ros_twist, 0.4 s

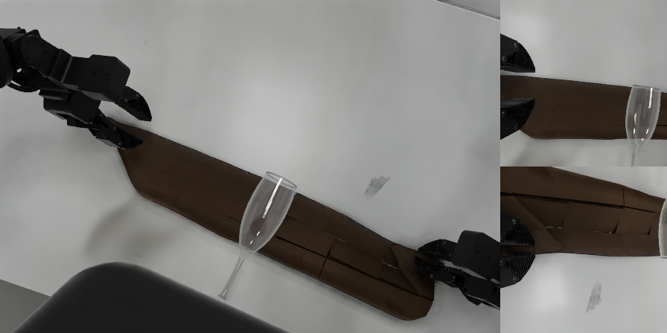R 255 -250 25, 6 50 -86, 99 -11 0, 9. L 302 242 71, -3 -51 -86, -100 -2 5, 32. Camera 144 4 966, 17 6 -98, 31 -95 0

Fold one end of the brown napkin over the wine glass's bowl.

right_twist: {linear: {x: 0.000, y: 0.000, z: 0.000}, angular: {x: 0.00, y: 0.00, z: 0.00}}
right_gripper: {position: 0.000}
left_twist: {linear: {x: 0.020, y: 0.020, z: -0.002}, angular: {x: 0.03, y: -0.10, z: -0.15}}
left_gripper: {position: 0.032}
